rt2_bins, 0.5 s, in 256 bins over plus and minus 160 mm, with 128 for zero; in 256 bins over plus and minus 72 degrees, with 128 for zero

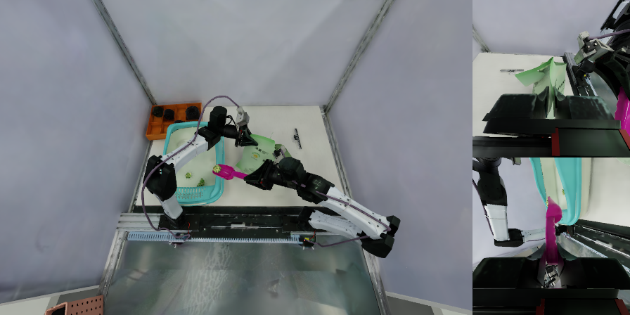R 124 -33 281, 41 80 -44, -15 -42 -90, 20. L 300 -66 283, -14 -98 -13, -98 12 14, 10. Camera -162 -7 970, 49 3 -87, 2 -100 -3

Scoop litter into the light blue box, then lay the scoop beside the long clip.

0 142 197 84 102 110 126 255 128 128 128 128 128 128 254
